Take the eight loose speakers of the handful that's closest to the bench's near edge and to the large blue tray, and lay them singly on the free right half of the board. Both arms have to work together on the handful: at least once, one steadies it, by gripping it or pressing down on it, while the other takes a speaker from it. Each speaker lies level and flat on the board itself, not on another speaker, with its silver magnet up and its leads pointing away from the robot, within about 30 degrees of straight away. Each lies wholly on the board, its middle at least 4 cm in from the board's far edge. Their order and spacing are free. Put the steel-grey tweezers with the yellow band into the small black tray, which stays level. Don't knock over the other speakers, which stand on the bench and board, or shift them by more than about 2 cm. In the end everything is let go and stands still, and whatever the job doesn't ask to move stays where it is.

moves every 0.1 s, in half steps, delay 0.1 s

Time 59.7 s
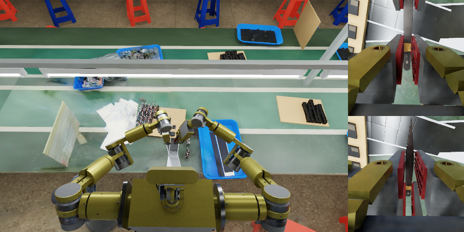C557 R499819406458591493517501401010e592759365 L487818404508600502516501401008e418753366

hold
hold
hold
hold
L499500501500500500519
L500500500500500500519
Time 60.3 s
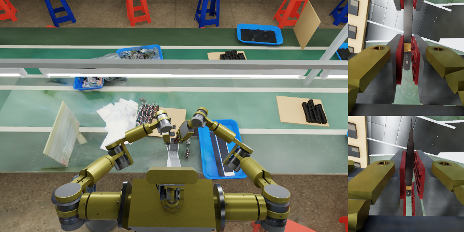C557 R499819406458591494517501401009e591759365 L487818404508600502516501401009e418753366

L500500500500500500516
L500500500500500500505
hold
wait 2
L492488500
L483476499
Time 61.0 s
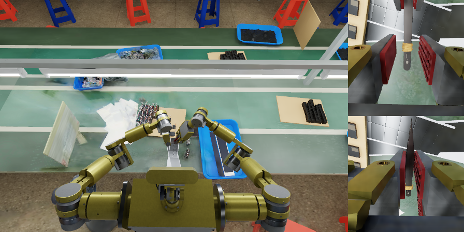C557 R499819406458591494517501401009e592760364 L487817403508600502516500401025e417753367

R510500508500516500500 L466468496
R520502517500532500500 L451462493
R536506524500548500500 L430468491
R543506529500560500500 L416476488
R547508530500564500500e514556462 L408482489
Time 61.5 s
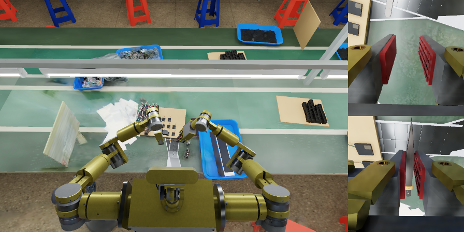C557 R504819410458591506487500401009e596765362 L474809402508600502516501401025e408754368

R547506530500564500500e499556460 L408484489
R543506529500564500500 L427486491
R544506530500564500500 L442490493
R544506530500564500500 L469494496e485514492
R545506529500566500500e467530473 L492500500e503512494
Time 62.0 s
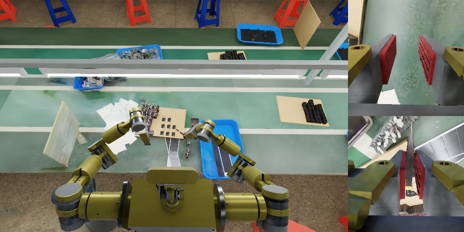C557 R517821419470591530431501427009e597776354 L455805399508600502516501401025e394758367

R543506529500566500500e459524475
R541506527500566500500
R543504529500564500500
R540504529500562500500
R533502524500550500500
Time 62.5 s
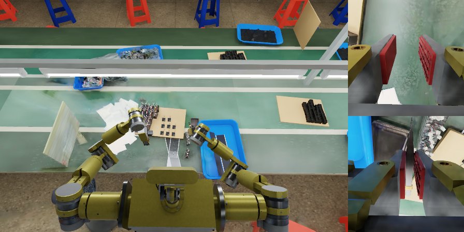C557 R529822427493590542402501482008e587780350 L455805399508600502516501401025e394759366

R525502518500538500500
R514502509500520500500e499488511
R501500501e511492509
hold
hold
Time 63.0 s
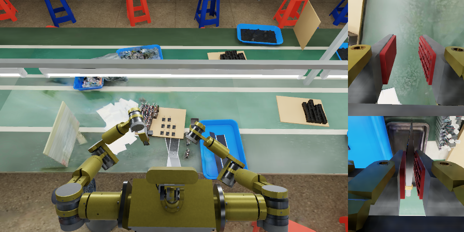C557 R534823430503591542400501505008e583778351 L455805399508600502516501401025e394759366

hold
R502508511
R502518523
R506528533
R507536540e519484518
R507540534e519488515
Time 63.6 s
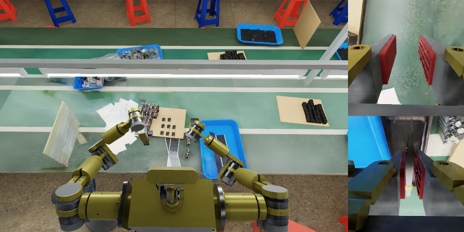C557 R534827436502590543400500504008e584777352 L455805399508600502516501401025e394759366

R507540526
R504536513
R503530506
R499520501
R500514500
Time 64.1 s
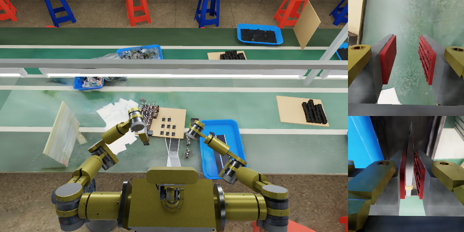C557 R535835441502590543400500504008e586776353 L455805399508600502516501401025e394759366

R501508499e511498503
Re510496505
hold
hold
hold
